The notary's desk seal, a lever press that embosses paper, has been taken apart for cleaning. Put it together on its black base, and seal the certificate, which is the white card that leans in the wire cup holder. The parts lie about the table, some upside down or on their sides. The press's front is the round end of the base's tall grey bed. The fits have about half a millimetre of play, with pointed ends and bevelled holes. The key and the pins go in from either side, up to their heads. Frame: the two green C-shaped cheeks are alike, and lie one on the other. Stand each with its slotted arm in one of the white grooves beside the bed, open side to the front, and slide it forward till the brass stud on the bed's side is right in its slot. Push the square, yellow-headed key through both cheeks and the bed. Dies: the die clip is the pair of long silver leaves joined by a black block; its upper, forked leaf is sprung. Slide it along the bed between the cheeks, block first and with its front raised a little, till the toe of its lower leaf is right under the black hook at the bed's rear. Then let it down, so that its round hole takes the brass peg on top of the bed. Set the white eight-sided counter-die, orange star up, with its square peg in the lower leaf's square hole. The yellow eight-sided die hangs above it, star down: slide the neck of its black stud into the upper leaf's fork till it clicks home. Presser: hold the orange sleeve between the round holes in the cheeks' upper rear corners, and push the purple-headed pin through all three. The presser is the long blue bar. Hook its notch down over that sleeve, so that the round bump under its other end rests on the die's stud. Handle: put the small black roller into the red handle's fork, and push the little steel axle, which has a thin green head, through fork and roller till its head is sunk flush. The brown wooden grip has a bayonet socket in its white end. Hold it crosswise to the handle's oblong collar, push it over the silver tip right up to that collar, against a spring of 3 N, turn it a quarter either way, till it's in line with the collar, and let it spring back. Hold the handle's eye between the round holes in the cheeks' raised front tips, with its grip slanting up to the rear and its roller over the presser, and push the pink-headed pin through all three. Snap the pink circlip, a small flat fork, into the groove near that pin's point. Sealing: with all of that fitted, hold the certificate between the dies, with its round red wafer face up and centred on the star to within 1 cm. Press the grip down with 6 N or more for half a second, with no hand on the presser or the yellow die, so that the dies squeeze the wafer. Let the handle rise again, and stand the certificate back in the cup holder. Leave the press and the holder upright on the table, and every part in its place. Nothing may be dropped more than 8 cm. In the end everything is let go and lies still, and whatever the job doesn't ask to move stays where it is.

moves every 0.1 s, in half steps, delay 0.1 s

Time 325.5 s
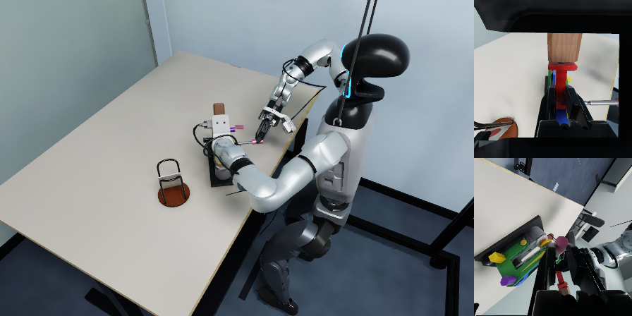C546 R518676436457562435505429429016e570627487 L487675437485546587599502516014e515643358

R501506498 L497496501
R504506495 L497496501
R506506496
R506506496
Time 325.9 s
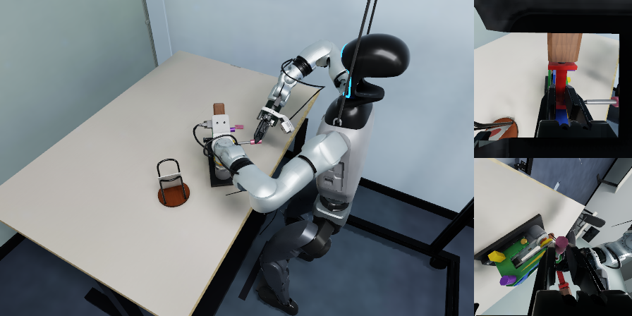C546 R517677436457563435505430429016e569627486 L487675437485546587599502516014e515643358

R506506496
R506506496
R505504498
hold
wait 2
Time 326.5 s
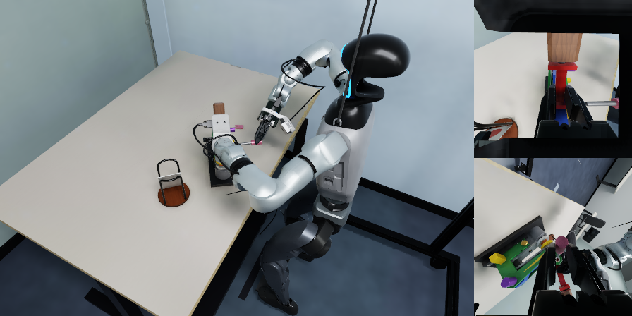C546 R517677436458563435505430429016e569627486 L487674437485546587599502516014e515643358

hold
R503498504500500504490 L498498499500496500490
R505498509500500509490 L498498499499494502490
R503498508500500509490 L499496497499492502490
R500498504 L499498497500494500490
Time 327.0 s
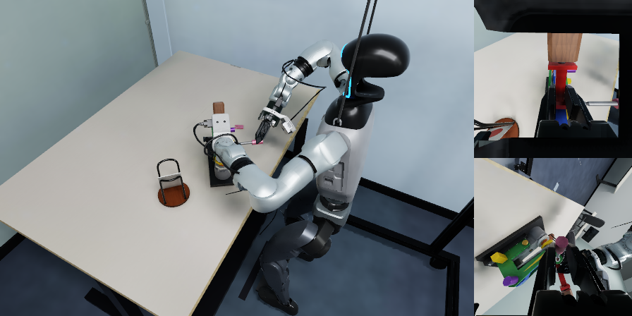C546 R518677437456562435506430429016e570628487 L487674437483545587598503518014e515642358

R496498500
R493498501 L501506498
R491498500 L501506498
R488498501 L501506498
